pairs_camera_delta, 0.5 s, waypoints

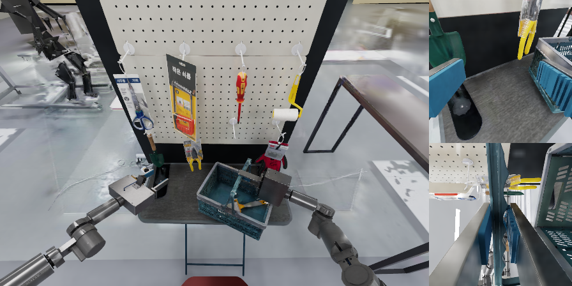R 106 124 716, -89 -33 33, 0 71 71, 13. L -232 141 763, 53 -33 78, 83 39 -39, 74. Base. Camera 886, 0 -71 -71

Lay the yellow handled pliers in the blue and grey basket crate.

R: position x=+7 y=+6 z=-24 rotation rx=+0.1 ry=-3.5 rz=-2.8 grip=-13 | L: position x=+27 y=-9 z=+9 rotation rx=+3.7 ry=+2.3 rz=-0.5 | base forward=+0 left=+0 turn_left=+0.0
